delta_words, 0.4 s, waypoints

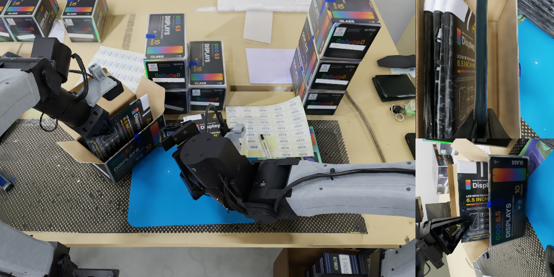R -56 545 351, -55 46 70, 36 88 -30, 97. L -219 596 441, 37 89 26, 76 -14 -63, 8. Camera 731, 1 82 57, 100 -1 0

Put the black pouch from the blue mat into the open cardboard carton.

R open 1 L right 3 down 30 away 5 tipaway 2 close 6
